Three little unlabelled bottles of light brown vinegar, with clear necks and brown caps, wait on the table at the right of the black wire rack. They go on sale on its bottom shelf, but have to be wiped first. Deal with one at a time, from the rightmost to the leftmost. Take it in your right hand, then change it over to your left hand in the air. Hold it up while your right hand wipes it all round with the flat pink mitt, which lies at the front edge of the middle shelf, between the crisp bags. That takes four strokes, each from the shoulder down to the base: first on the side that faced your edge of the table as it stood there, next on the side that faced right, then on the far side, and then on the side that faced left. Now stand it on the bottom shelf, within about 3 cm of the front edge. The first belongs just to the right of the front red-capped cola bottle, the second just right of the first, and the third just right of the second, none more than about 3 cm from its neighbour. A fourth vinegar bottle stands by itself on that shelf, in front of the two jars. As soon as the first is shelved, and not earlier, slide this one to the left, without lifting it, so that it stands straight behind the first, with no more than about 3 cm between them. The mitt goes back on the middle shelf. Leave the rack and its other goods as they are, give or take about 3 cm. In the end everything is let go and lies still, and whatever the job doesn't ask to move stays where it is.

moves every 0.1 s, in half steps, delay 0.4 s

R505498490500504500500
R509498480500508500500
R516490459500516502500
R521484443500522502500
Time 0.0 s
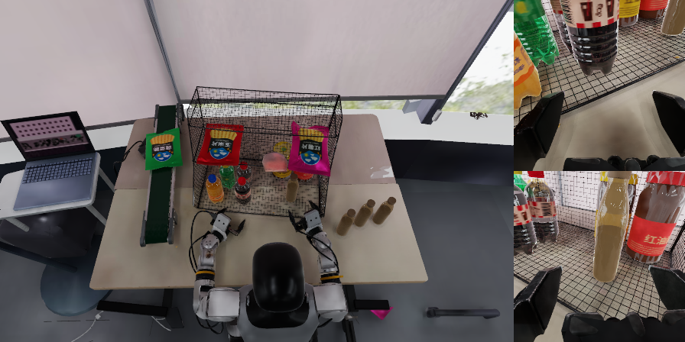C556 R532757391456515589589494545082e555758297 L474774386544532584587508451082e451755300

R526478433500524502495
R530478432502526500495
R538482436502524502495
R543482440502522502500
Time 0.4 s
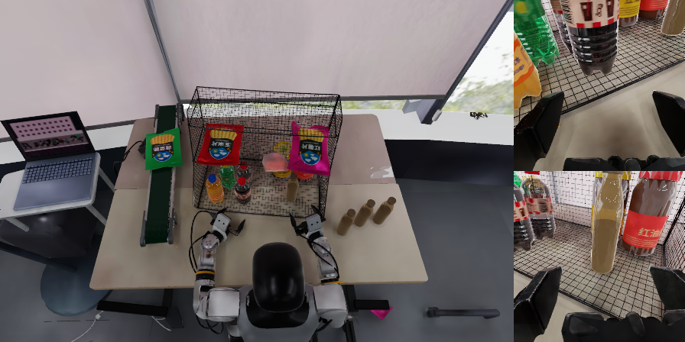C556 R535758384464516592593496537082e554757291 L474774386544532584587508451082e451755300

R555486449502518502500
R565488456504516502500
R568492462504512504500
R572496466504510504500
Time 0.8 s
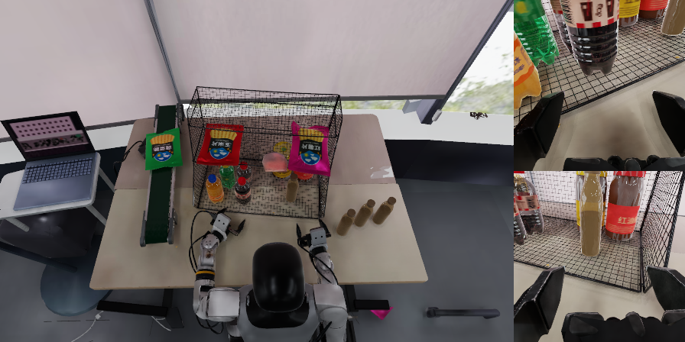C556 R542757372478518596597497523076e551755278 L474774386544532584587508451082e451755300

R576500472502508504495
R580506474500508504495
R583508481500508504500
R585510483500508504500
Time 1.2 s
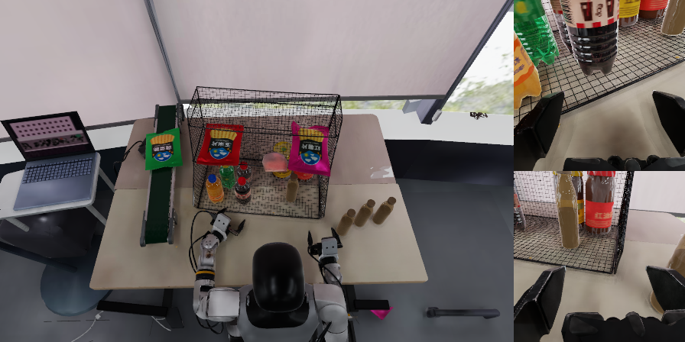C556 R554756365486517598599497515076e552752270 L474774386544532584587508451082e451755300

R589510487500508502500
R589508491500506502500
R590506497500508502495
R590506499500508504495
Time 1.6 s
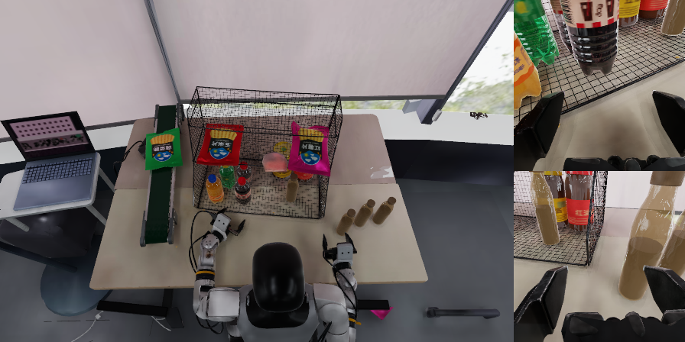C556 R567758362489517598599499511071e555750268 L474774386544532584587508451082e451755300

R592504505500508504500
R592504509498508504500
R591504515498508504500
R591502517498508504500
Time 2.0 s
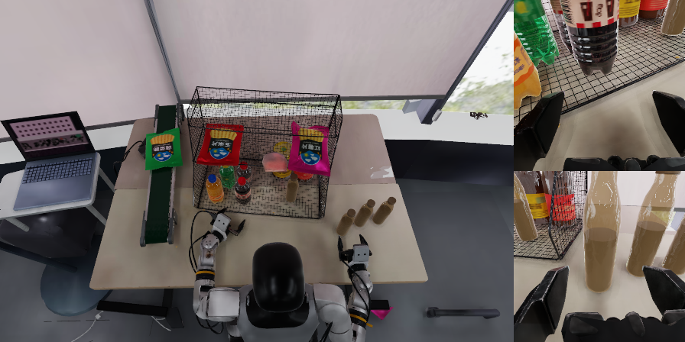C556 R581759362491518598600499509067e560749271 L474774386544532584587508451082e451755300

R589502519500508502495
R583500517500508502495
R564502510500508502500
R554498507500506502500
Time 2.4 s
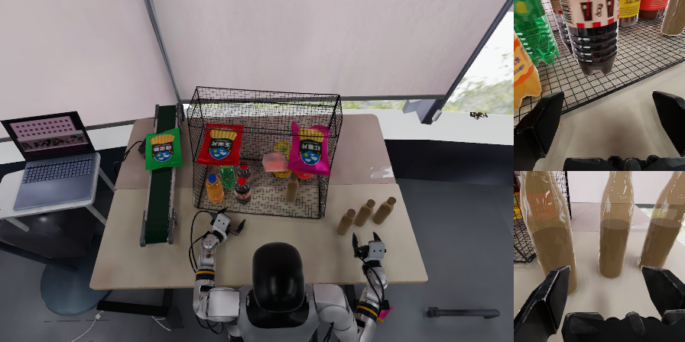C556 R594760366493519598600501507067e566749278 L474774386544532584587508451082e451755300

R548496505502506502500
R546494507502506500500
R540492504502506500500
R534492502
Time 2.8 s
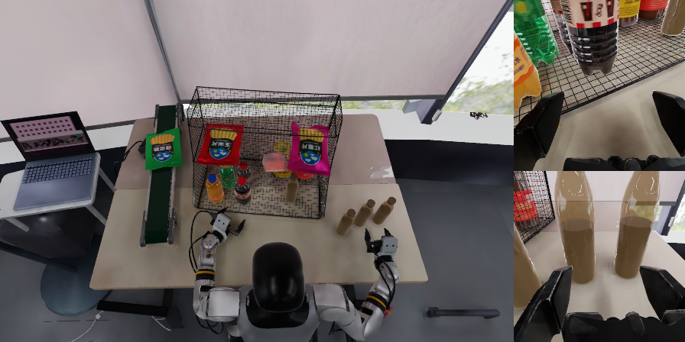C556 R604762370494520598600503505062e571748285 L474774386544532584587508451082e451755300

R528492500
R526490501
R528490502
R528490504
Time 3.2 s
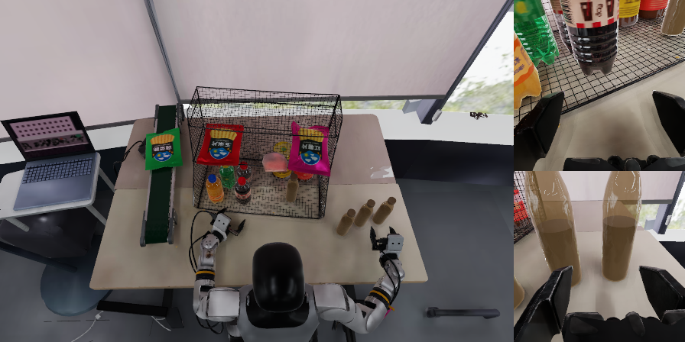C556 R609762372496520598600504504062e573747289 L474774386544532584587508451082e451755300

R528490502
R520490499
R516490497
R512488497
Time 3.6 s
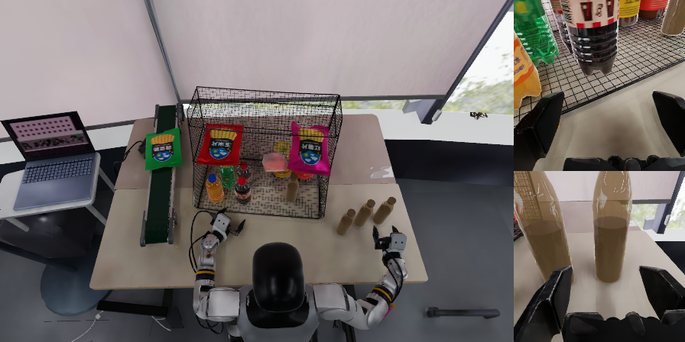C556 R612762373496519598600504503062e574746292 L474774386544532584587508451082e451755300

R512488497
R512488497
R512488497
R512488497
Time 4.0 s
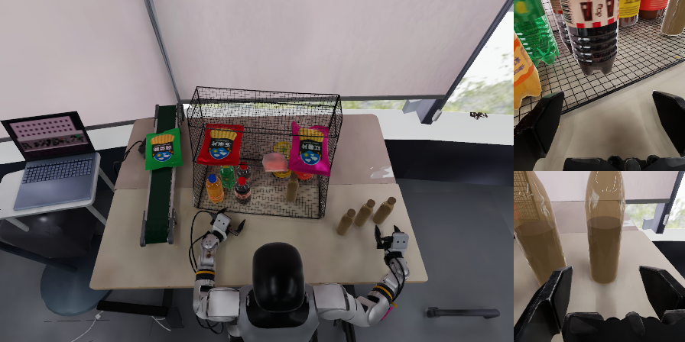C556 R613763373496520598600504503062e575746293 L474774386544532584587508451082e451755300

R512486497
R510486499
R508490498
R506492498
R506492498
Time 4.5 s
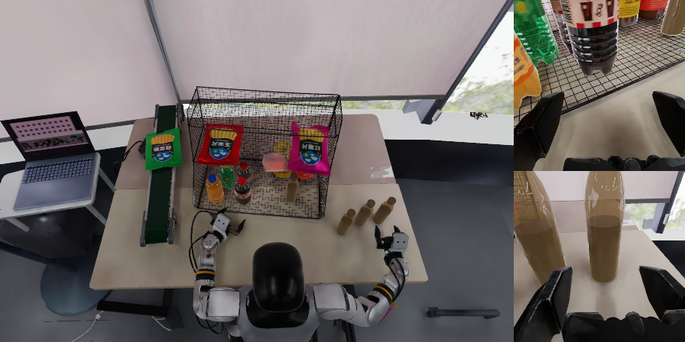C556 R613762373496519598600504503062e575746293 L474774386544532584587508451082e451755300

R508492498
R506492498
R506492498
R506492498
R506492498
R506492498
R506492498
R506492498
R508496506
R507498518
R508502539
R505510554
R505516558
R505522554
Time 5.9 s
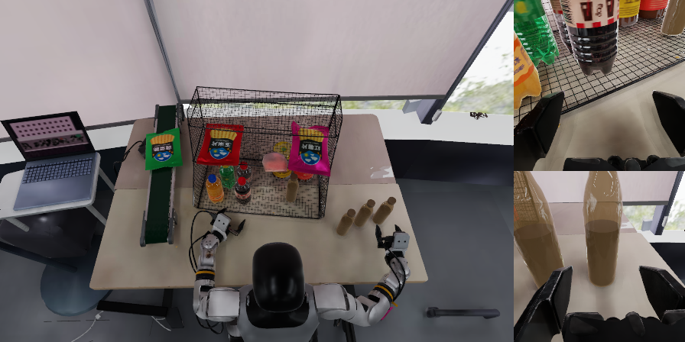C556 R614761374497518598600504503062e575745296 L474774386544532584587508451082e451755300

R504522538
R503516526
R502516508
R500508502
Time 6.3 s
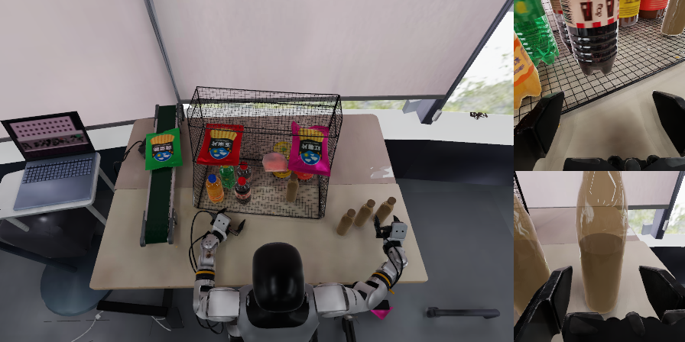C556 R614762385497517599600504502062e576743306 L474774386544532584587508451082e451755300

R500504498498500498460
R500498502500500498460
R500498502500500500460
R498498502500500500460
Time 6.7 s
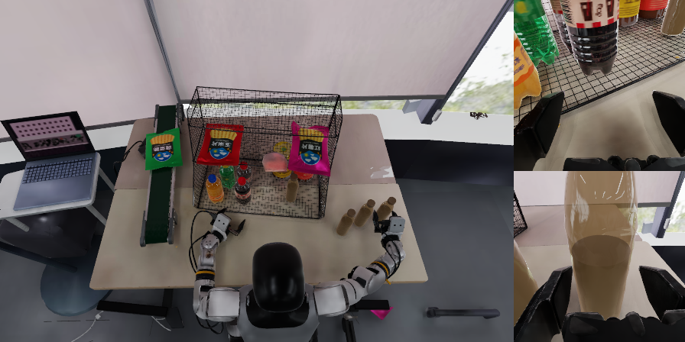C556 R615764388498519598600504501062e576739314 L474774386544532584587508451082e451755300

R498498502500500500460
R500498504500500500460
R500488504
R500478502
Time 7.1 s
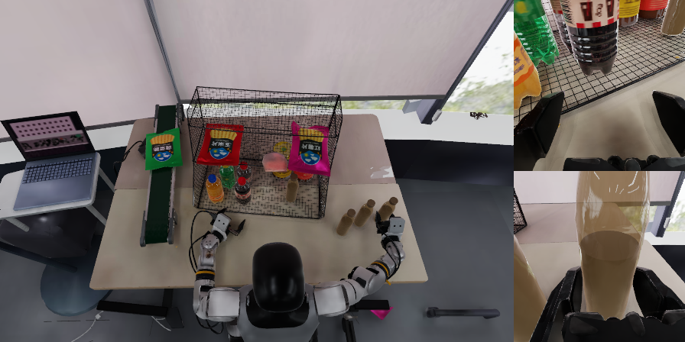C556 R615764388498519598600503502043e576740313 L474774386544532584587508451082e451755300

R485466481500488500490
R472454468504478502490
R458446456508470500490 L502494498500502500500
R452444455512466501490 L506488494500506500500
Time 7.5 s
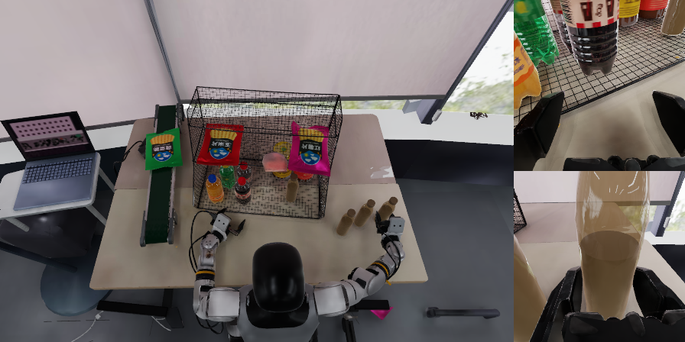C556 R615764387498521598600502502043e576741310 L474774386544532584587508451082e451755300

R453446451514466501490 L511478491500510498500
R455448449514466501490 L513474487500512498500
R451454449512466501490 L515466483500514498500
R447456451512464501490 L517460481500516498500
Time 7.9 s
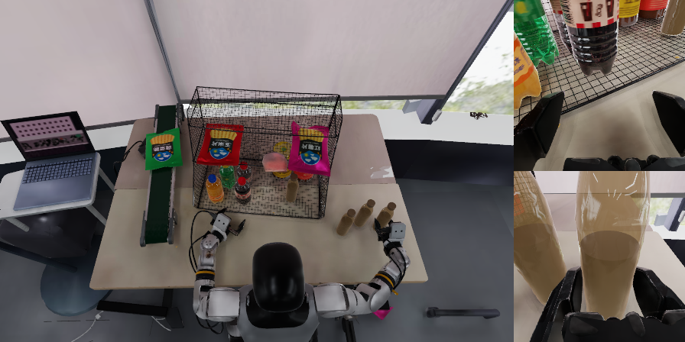C556 R608763378483525595599504516043e577743299 L474773386545532583586508450082e451755300

R440458459512466503490 L519456479500518496494
R436458462512466503490 L519454479500518496494
R432460470510468501490 L519454479500518496494
R429462474510470501490 L519454479500520496500
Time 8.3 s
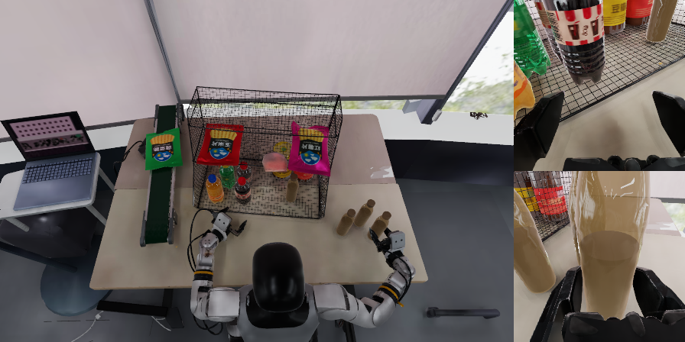C556 R599759368463524590593505537043e578743290 L478768383552532579582508443082e449754299

R425464482510472503490 L517452479500520496500
R423466486508472502490 L517450481500518496500
R420468491508472502490 L517450481500518496495
R420470493506474502490 L519450481500518496495
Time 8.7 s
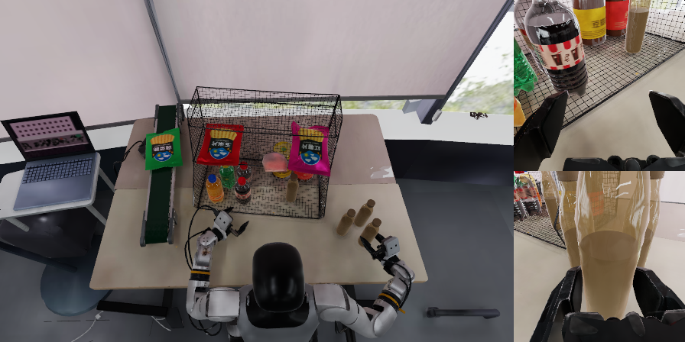C556 R586756362446522581584505554043e577742284 L482761379562531572574506434074e446752299

R420472497506476502490 L517450479500518498495
R420474501506478502490 L517452479500518498500
R420474503506478504490 L517452479500520496500
R420476503504478504490 L517452481500520496500
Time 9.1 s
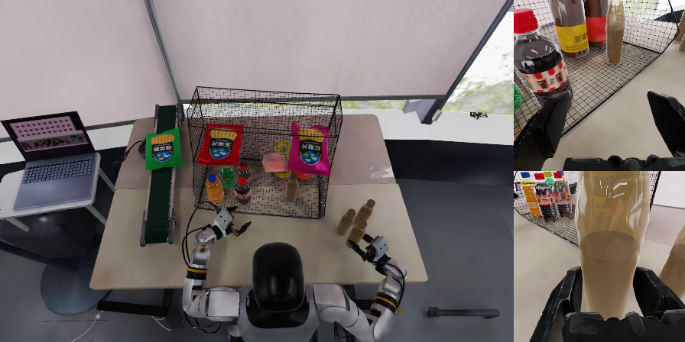C556 R572752360433521571573504568043e576743281 L485753375571530564566505425070e443749301

R420474503504478504490 L515452481498518496500
R420474503504476504490 L515452481498518496500
R420474503504474504490 L515452479498518496494
R418476501504474504490 L515452479498518498494
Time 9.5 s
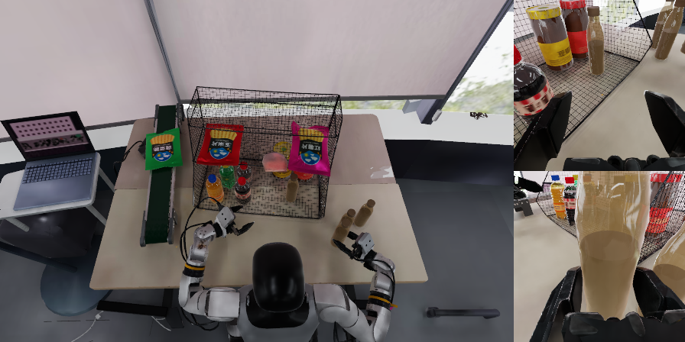C556 R557750360424521561563505577043e576743281 L489745370579529555556504417067e441747304

R418476501504474504490 L515454479498518498494
R418476501504472504490 L515454481498518496500
R420478501504470502490 L515454481498518496500
R420480499502470502490 L515452481498516496500
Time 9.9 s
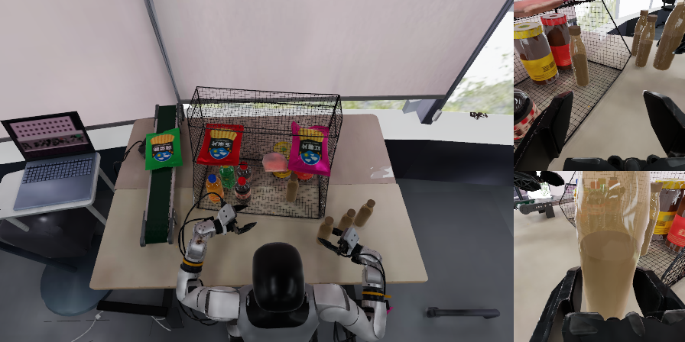C556 R543748360415521549551505586043e576744285 L493737366585528544546502411062e439743308

R420482499502468502490 L515454481498516498495
R420484499500468502490 L515454481498518498495
R422484500500466502490 L513456483498518498495
R432488500500470502490 L511462485496516496500
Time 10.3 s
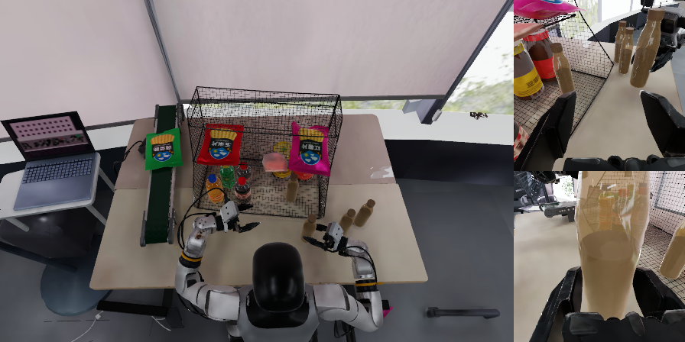C556 R528745360408520534535504594043e576745293 L497729362590527534534502406059e438740313

R450492501500478504490 L507474490494510498500
R458492500500482504490 L504480494496506498500
R462490502500484502490 L502484498498504498500
R464486502502484502490 L500484500498504498500
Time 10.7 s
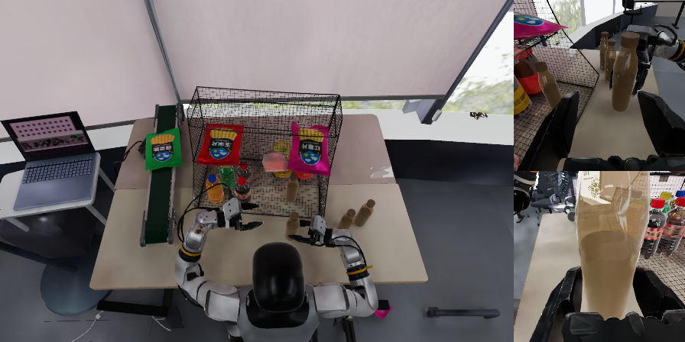C556 R514742360403520515516504599043e575745303 L500721357594526523523502403052e438736318

R470488502502486504490 L500486500
R476488503502488504490 L498488500
R482488503502492504490 L498490502498500498500
R484486503504492504490 L500486502500502498500
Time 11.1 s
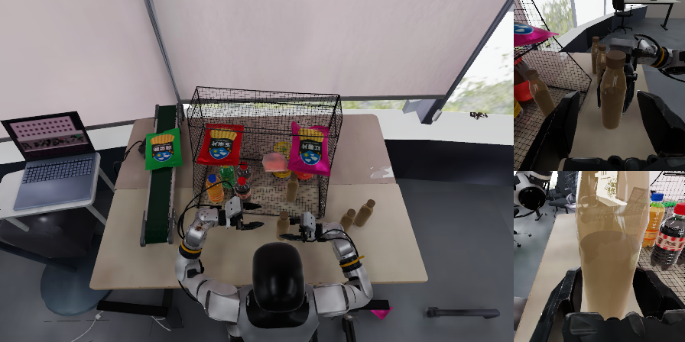C556 R507742360402520505506505600043e572745310 L501719356595526518519501402052e439734320

R482486503504492504490 L500484502
R480484503504492504490 L500486502498502498500
R482484501504492504490 L498488502
R488484501504496504490 L498490504
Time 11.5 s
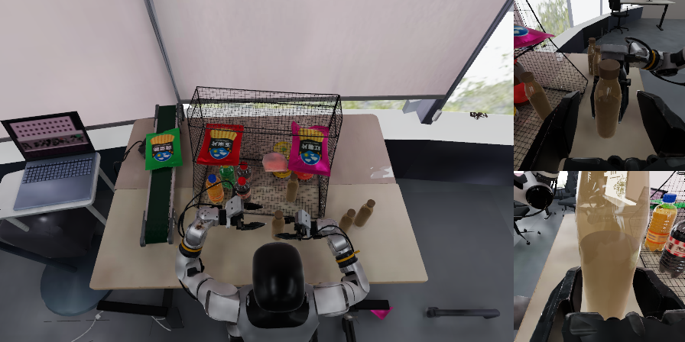C556 R504742360402520499500506600043e570745313 L502717355595526516517500401052e439733321

R494486504504498504490 L496492504
R496484504504498504490 L496494506
R496484504504498504490 L496494506
R496484504504498504490 L496494506
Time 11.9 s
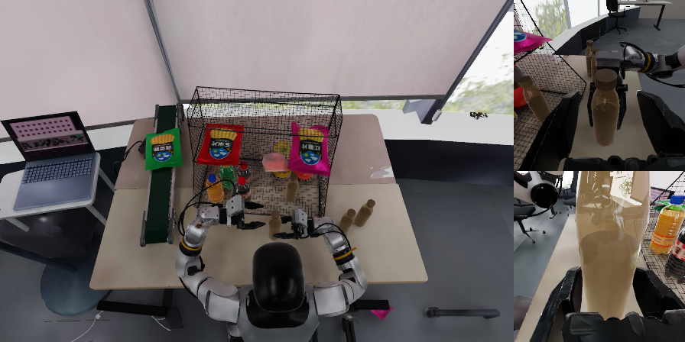C556 R501742359402520496497506600043e569745315 L502716354596526514515500401052e439732322

R496484504504498506490 L496494506
R496484504506500506490 L496494506
R496484502506500506490 L496494506
R496482502506500504490 L496494506
